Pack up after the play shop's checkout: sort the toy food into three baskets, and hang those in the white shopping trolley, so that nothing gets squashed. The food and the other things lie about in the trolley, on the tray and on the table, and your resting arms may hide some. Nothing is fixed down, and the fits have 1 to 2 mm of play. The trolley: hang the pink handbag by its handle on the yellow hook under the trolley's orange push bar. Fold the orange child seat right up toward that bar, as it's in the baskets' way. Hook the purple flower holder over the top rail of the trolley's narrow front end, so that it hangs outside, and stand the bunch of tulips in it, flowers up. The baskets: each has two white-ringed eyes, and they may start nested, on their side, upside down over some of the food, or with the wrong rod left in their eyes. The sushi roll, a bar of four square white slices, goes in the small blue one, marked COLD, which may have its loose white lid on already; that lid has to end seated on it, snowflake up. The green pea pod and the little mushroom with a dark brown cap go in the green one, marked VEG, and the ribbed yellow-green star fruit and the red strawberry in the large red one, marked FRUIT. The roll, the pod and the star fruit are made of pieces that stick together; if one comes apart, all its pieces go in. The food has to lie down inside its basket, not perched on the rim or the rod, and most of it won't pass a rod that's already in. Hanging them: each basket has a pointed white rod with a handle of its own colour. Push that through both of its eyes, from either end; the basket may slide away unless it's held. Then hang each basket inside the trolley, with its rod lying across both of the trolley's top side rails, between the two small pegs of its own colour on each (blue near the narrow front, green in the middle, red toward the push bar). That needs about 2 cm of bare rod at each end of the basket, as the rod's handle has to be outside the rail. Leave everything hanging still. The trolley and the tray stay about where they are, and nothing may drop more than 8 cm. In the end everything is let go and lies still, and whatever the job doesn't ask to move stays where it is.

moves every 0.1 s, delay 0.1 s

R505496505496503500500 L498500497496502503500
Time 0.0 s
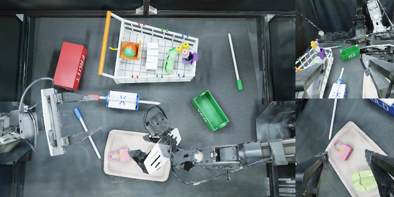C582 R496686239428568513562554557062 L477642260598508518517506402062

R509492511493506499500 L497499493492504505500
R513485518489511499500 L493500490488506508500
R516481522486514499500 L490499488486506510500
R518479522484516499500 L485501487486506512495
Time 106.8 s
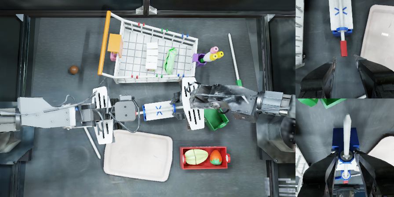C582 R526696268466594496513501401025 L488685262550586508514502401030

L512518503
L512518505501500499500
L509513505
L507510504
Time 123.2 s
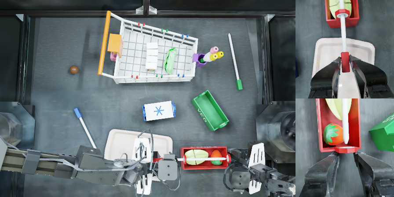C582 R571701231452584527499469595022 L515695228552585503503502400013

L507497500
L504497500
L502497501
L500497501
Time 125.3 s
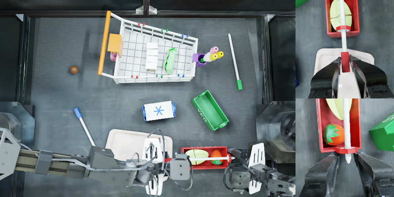C582 R571702231452584527499469595022 L522694227551586503504501400013

L510503501
L507502500
L505503500
L504503499501501500516
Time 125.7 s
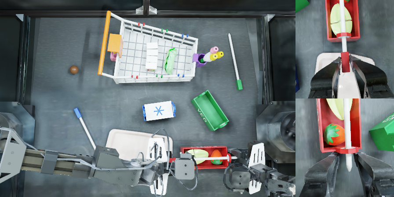C582 R571702231452584527499469595022 L525694228551586503505501400013

L504503500501501500516
L503503499501501500512
L501505500
L500506500
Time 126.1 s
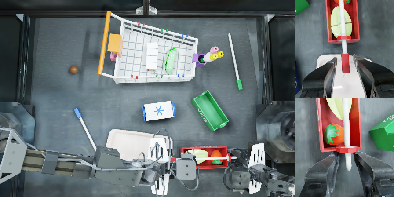C582 R571702231452584527499469595022 L525693228552586504504502400027

L501504499
L493494498
L485482496
L477476499498496501500
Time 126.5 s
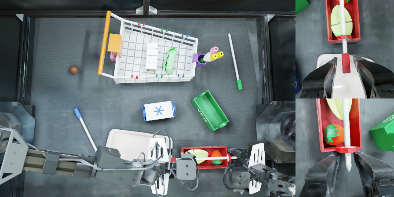C582 R571702231452584527499469595022 L525693228551586504504502400027

L473474502496491502500
L467480509495485504500
L463484515494482506500
L472490513496487505500
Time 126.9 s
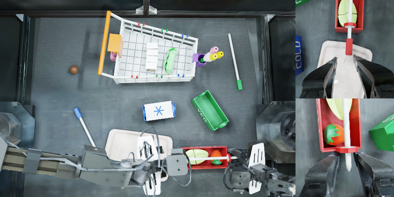C582 R571702231452584527499469595022 L516686230547588507517498402027

R504489494498500501500 L471492514496487505500
R507478488497500501500 L465493517495484505500
R506480488 L472494513496488504500
R508480488 L471494514496487504500
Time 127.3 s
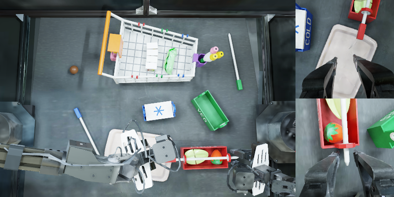C582 R572698230452584526500470595022 L507683235541591509534494406027

R511477489 L465495516495483506500
R508481490 L472496513496487504500
R499479496501501496506 L470497514496487505500
R492474503502503493506 L465497516495484506500
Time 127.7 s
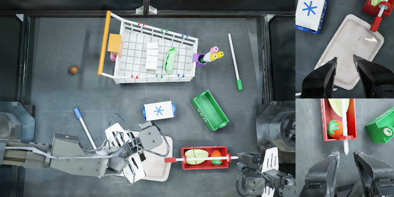C582 R575692228452584526499470595023 L498681239535593511549492413027

R491479504501504495500 L471498513496487505500
R484483509501505493510 L473498513497488504500
R475484511502503490509 L472500512496488504500
R470484517502505489505 L470499513496487505500
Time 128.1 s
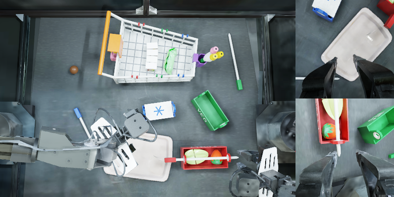C582 R571685231461587530498466594034 L489680243529595511563490423027

R467485518501505490510 L470500514496486505500
R466486517499504490510 L469501514496486505500
R464487517498503490506 L469501513496487506500
R474490511498503494500 L477502510497491505500
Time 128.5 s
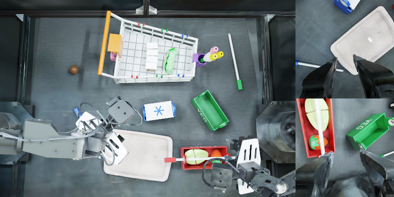C582 R561681238476591534497464593045 L480678248524597511575489435027

R473491511497503495510 L477502509497490505500
R470492512495501493510 L473503510497488505500
R464491519495502492505 L469502513496487505500
R473492514496502495500 L477502510497491504500
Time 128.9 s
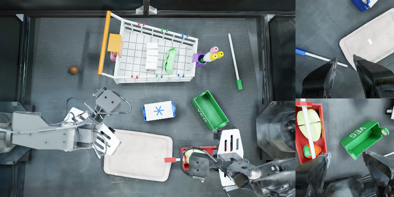C582 R552679244486594532495467594054 L473677251519598510583490445027

R473493512495501496507 L477503509497490505500
R468493513493500496507 L473504510497488506500
R462493519492501495505 L469503512496486506500
R473493514494501498500 L477503509497491505500
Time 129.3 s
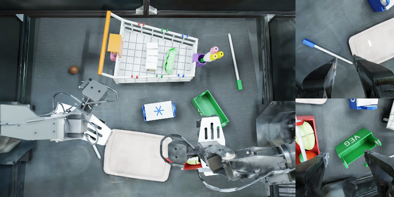C582 R543678249495596527493473596060 L466677255514599508590491457027

R472494512494500499500 L477504509497491505500
R467495513492498498500 L473504509497489505500
R462495519491499498500 L469503512496486506500
R473495515493501500500 L477504508497490505500
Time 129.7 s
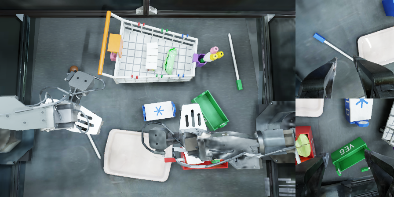C582 R533678255500598520491481598061 L459676259510599506595493468027

R472496513493500501500 L478505508497490506500
R467498513492498502500 L476505508496490506500
R464500517491498502500 L474504510496488506500
R473498514493499502500 L480505507497491505500
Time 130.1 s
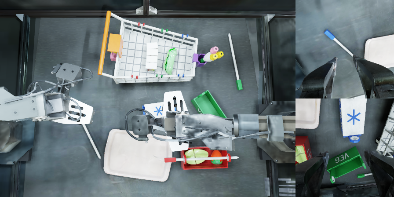C582 R524679261503599511489489599061 L452675263506600504598495480027

R478501509494499503500 L485505504498494504500
R481505505494498504500 L487506502498495504500
R481506506495498504500 L487506502498495504500
R483504506495499504500 L488506502498496505500
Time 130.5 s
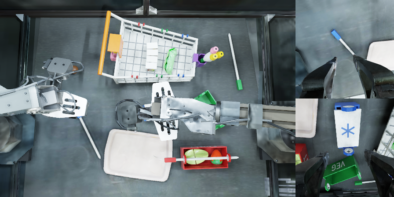C582 R518683264503600504488496599061 L449675265504600502599496487027

R487500504497499504500 L490506500498497504500
R490499501498499504500 L493506499498498503500
R492499500499499504500 L494506499499499503500
R493500499499499504500 L494506498499499503500
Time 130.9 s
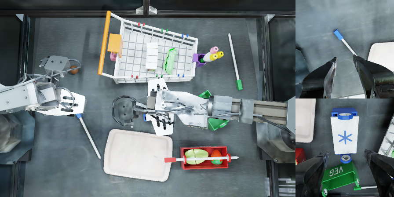C582 R515686266502600501487499599061 L448675266503600501599497490027

R495501500499500503500 L494506498499499503500
R497503499 L494506498499499503500
R498504499 L496505498
R498501499 L497503499
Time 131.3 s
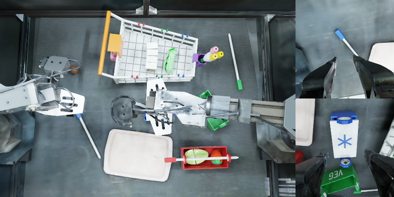C582 R515688266501600501487499599061 L447675265502600501600498491027

R498498499 L499503500
R498496499 L499502500
R498496499
R498496499
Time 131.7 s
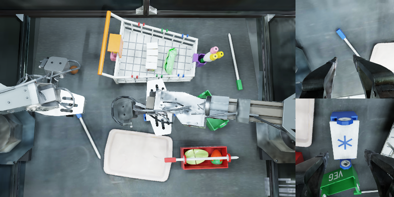C582 R515689266501600501487499599061 L446676265500600501600500491027

R498496499
R499496499
R499496500
R499496500
R499496500
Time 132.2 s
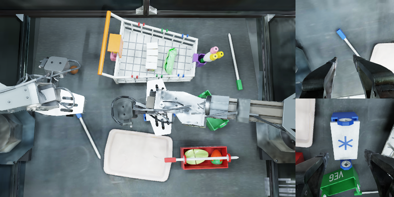C582 R514689266501600500487500599061 L446676265500600500600500491027

R499497500
R499497500
hold
hold
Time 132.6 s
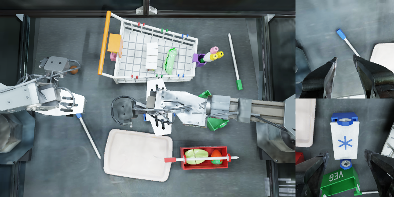C582 R514689266500600500487500599061 L446676265500600500600500491027

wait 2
R500511501
R500522502
R500525501500499499500
R502527501
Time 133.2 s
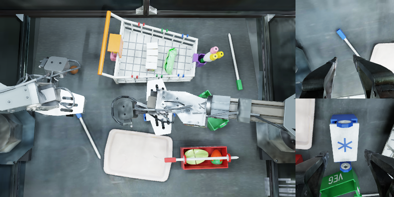C582 R514691266498600501487499599061 L446676265500600500600500491027

R502522500
R502517500
R502514500
R502512500
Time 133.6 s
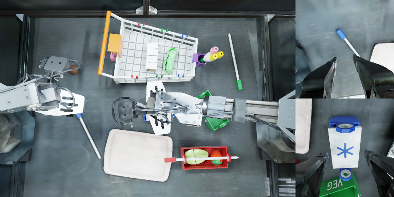C582 R514695266498600501486499599061 L446676265500600500600500491027

R502510499500500498478
R502509499500500498478
R502508499500500498487
R502508499
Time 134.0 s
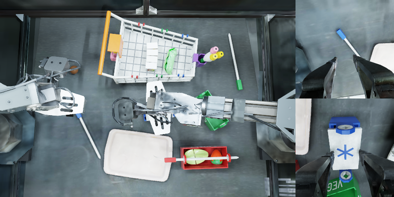C582 R513696266498600501486499599041 L446676265500600500600500491027

R500495500500500499500
R497480501501500501500
R497473502
R494468501501501503500
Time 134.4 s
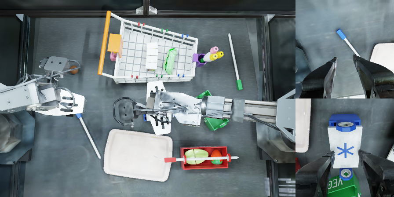C582 R515695267500600501486499599039 L446676265500600500600500491027

R496469500
R498470500500500501500
R499475499
R498479499499501501500
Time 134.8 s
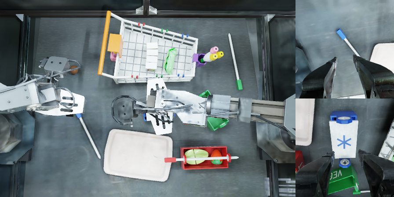C582 R515687267501600501486499599039 L446676265500600500600500491027

R497484499
R496488500
R495490500
R495490501
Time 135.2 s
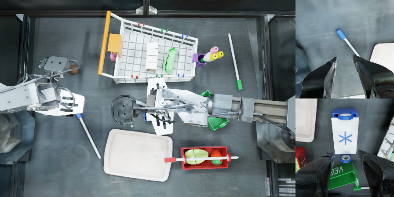C582 R515685266502600500486501599039 L446676265500600500600500491027

R496490500
R496491500
R497493501
R498496500
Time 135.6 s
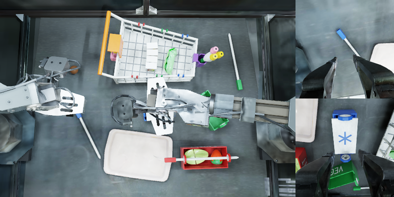C582 R515684266501600500486500599039 L446676265500600500600500491027

R499498500
hold
hold
hold
R501513500500500499522
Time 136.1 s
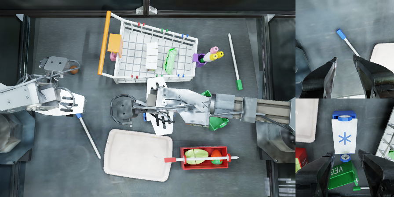C582 R514683266500600500486500599039 L446676265500600500600500491027

R503523500500500498522
R506530499500500496513
R507527499500500496500
R508526499500500496500
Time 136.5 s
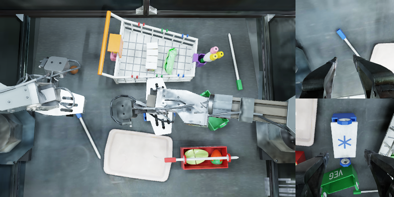C582 R514687266499600500486500599061 L446676265500600500600500491027

R507525500500500496500
R507525500500500496500
R506523499499500496500
R507520499499500497500
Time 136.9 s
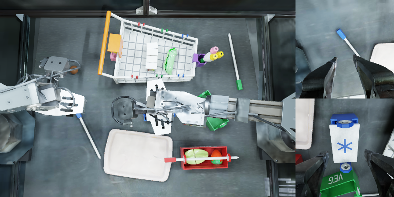C582 R514691266499600500487500599061 L446676265500600500600500491027

R506518499
R504518500500500498500
R504518500
R504517500
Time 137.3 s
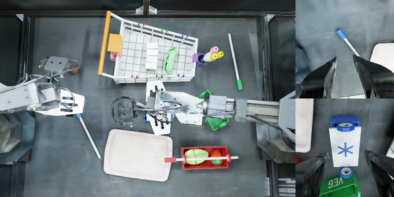C582 R513694266498600500487500599061 L446676265500600500600500491027

R504517500500499498500
R505515500
R505512500
R507512499500500497500
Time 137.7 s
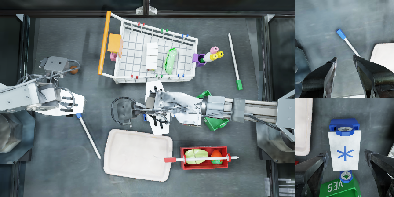C582 R513695266497600500487499599061 L446676265500600500600500491027

R507512499500500497500
R507511499500499497500
R507510499500499496500
R505508499
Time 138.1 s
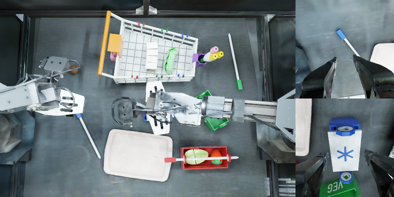C582 R513697266498600500487499599061 L446676265500600500600500491027

R504505500
R502503500
R501502500
hold
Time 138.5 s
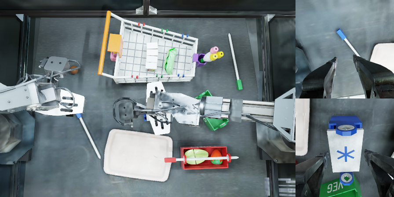C582 R514698266500600500487500599061 L446676265500600500600500491027

hold
hold
hold
R500500500500500501478
R500500500500500501478
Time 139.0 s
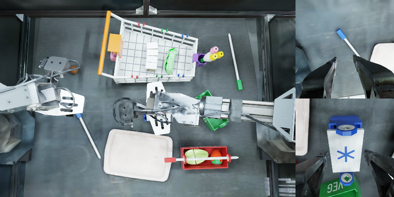C582 R514698266500600500487500599057 L446676265500600500600500491027

R499500500500500501487
R500500500500500500487
R500500500500500500487
hold
R497487501500500502490
R495474501500500503490
R495467501500500503490
R494464500501500503490
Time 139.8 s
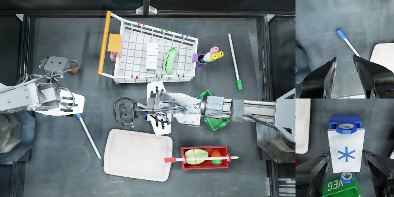C582 R515696266500600500486500599052 L446676265500600500600500491027

R496467500
R497468500500501502490
R498473500500501501490
R498477500500500500490
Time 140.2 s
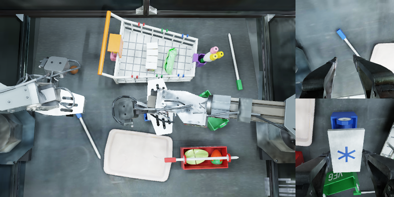C582 R515688266501600500486500599052 L446676265500600500600500491027

R498483500
R497487500
R495488500
R495489500500501503490
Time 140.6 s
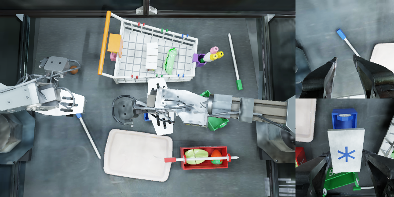C582 R516686266503600500486500599052 L446676265500600500600500491027

R495489500500501503490
R495489500500501503490
R496492500
R498495500
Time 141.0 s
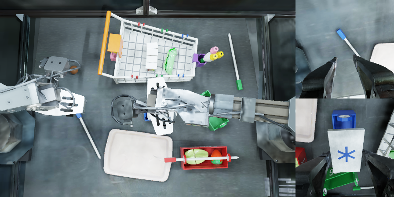C582 R515684266501600500486500599052 L446676265500600500600500491027

R499498500
hold
hold
hold
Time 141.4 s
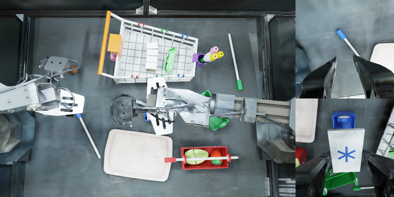C582 R514683266500600500487500599052 L446676265500600500600500491027

hold
R507501487500497499490
R515502474500495499490
R513504476500495499490
R514503471501494499490 L508495504
R518503468501495498490 L514490509
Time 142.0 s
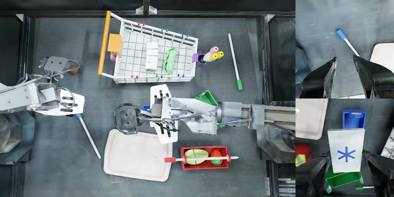C582 R517682260499600500483500599052 L446676265500600500600500491027

R521501461500493498490 L521485513
R516503471500494498490 L516488510
R517503473500495498490 L521488513500500499510
R519503469500495499490 L528487518500501499510
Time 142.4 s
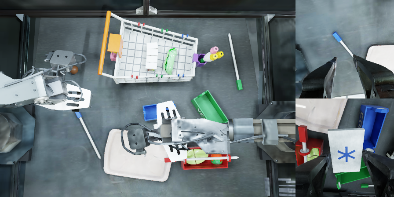C582 R522681250499600501477499597052 L451673269499600500600501491030

R521502462500493499490 L534484523500500499505
R517504470500494498490 L525488517
R518504472501494497490 L525489517501500499506
R520504470501495497490 L529489520501501499506
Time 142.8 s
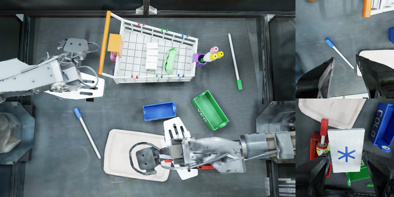C582 R527680239499600500472499596052 L460669275499600500600501492038

R523503463501493497490 L535487525
R519504472500494498490 L526490519
R518504473501494498490 L526491519500499498507
R519504471501495498490 L530490522500500498507
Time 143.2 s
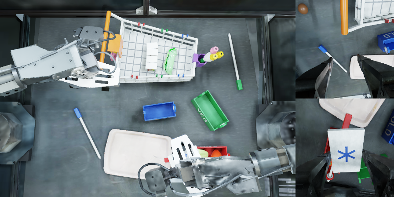C582 R532678229499600500466499594052 L469667282499600500600501491044

R522504463501493498490 L534489525
R519505472501494497490 L525491519
R516503474501495498490 L526492518501500498505
R515502473501495498490 L531492521501500498505
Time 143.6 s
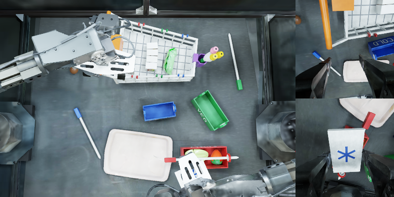C582 R537677218499600500461500592052 L478666289499600500600501491050

R516500467500494499490 L535492524
R512500474500495499490 L526492519
R509500481500496500490 L525494519
R506501486 L530496521
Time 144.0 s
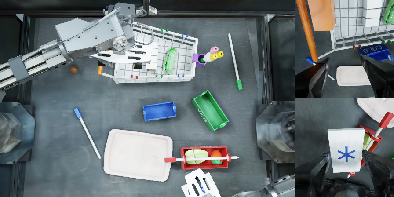C582 R541676209499600500457500590052 L488666296498600500600502492053

R507502485500497499490 L534498524
R505502488 L524496518
R504503493 L523500518
R502504497 L527505519
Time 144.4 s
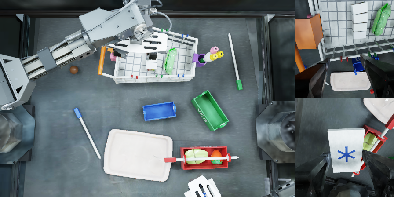C582 R543676205499600499455500589052 L497668303498600500600502492053

R501505498 L529508521
R501505498 L521503515
R501505498 L514505511501501497500
R501504498 L511508507501501497500
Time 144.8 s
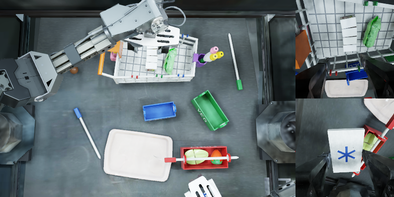C582 R543676205499600499455500589052 L505674309498600500600502492053

R501504498 L510508507501500497500
R501503499 L509506506501500497500
L507502506502500496500
L506498504502500496500
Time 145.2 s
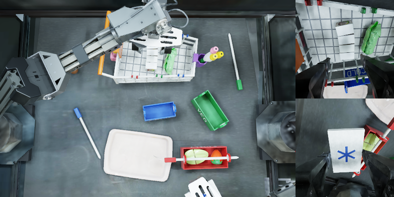C582 R543676204500600499454500589052 L507680310498600499600502492053

L503498502
L501497501
L501498501
L501496501
